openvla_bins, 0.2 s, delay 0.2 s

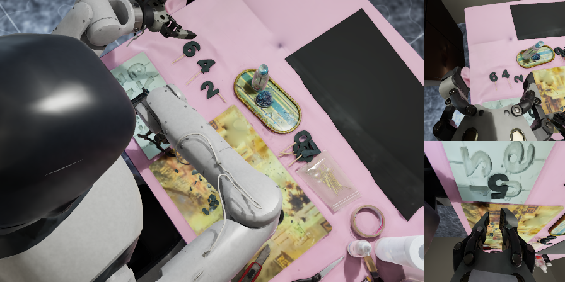R -108 -12 1182, -1 25 97, 77 -62 16, 21. L -71 -324 1099, 73 -22 64, 46 86 -23, 121. Camera 1206, 0 -25 -97

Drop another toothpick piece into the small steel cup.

139 145 127 129 123 104 44 128 128 128 128 128 128 255
